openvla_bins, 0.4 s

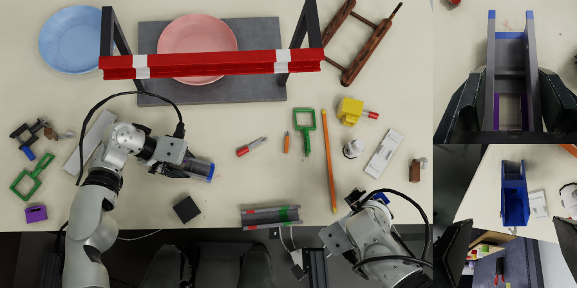R 295 123 708, 41 0 91, -54 -81 24, 70. L -62 49 824, 74 38 56, -27 92 -27, 38. Camera 830, 0 -28 -96

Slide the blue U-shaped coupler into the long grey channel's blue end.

128 128 128 128 128 128 199 128 128 128 128 128 128 0
